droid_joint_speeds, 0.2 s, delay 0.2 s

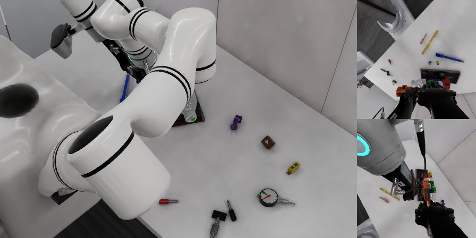R joints 99 111 -142 -63 -118 -72 212, 384 103 167, 39 11 -91, 80 -53 28, 19. L joints -43 -55 148 99 85 30 -3, 376 169 157, 31 -45 -84, 59 78 -20, 8. Camera -194 -531 1012, 47 46 -75, 70 -71 0

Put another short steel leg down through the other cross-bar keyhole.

[0.00, 0.00, 0.00, 0.00, 0.00, 0.00, 0.00, 1.00, 0.27, -0.24, -0.55, -0.64, -1.07, 0.62, 2.80, 1.00]
